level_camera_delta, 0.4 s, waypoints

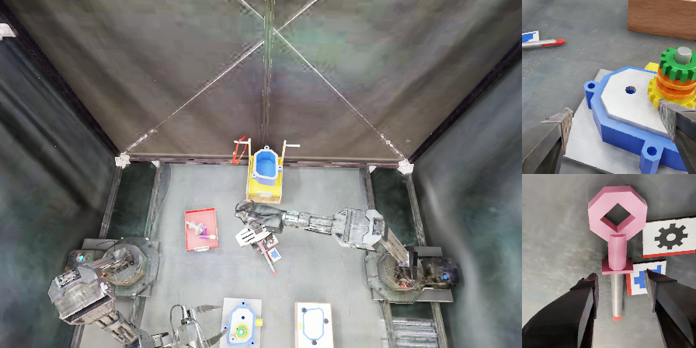R 16 1089 248, 11 98 -19, 88 0 47, 30. L -108 1048 7, 89 29 35, 36 0 -93, 60. Camera 1135, 1 90 44, 100 -1 0

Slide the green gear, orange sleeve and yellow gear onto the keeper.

R500528500500501502501 L500500500500500500501
